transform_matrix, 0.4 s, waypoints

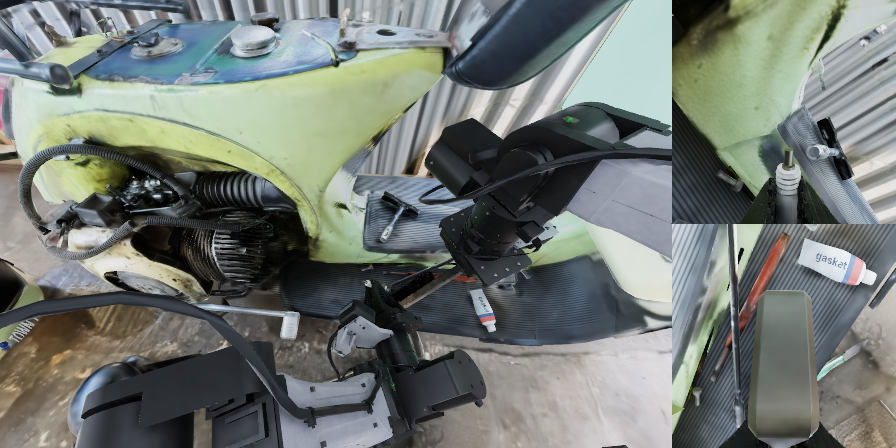R 284 -186 175, 16 -16 -97, -91 -40 -9, 11. L 281 -48 94, 97 22 -6, 18 -60 78, 11. Camera 70 16 553, 61 1 -79, 1 -100 0
right matrix: 0.371 -0.915 0.160 0.284 -0.904 -0.395 -0.161 -0.186 0.210 -0.085 -0.974 0.175; gripper: 0.011
left matrix: -0.137 0.182 0.974 0.281 0.767 -0.603 0.220 -0.048 0.627 0.777 -0.057 0.094; gripper: 0.011

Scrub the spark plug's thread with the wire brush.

right matrix: 0.367 -0.915 0.166 0.286 -0.906 -0.392 -0.160 -0.188 0.212 -0.091 -0.973 0.176; gripper: 0.000
left matrix: -0.150 0.180 0.972 0.281 0.782 -0.580 0.228 -0.051 0.605 0.794 -0.054 0.099; gripper: 0.000
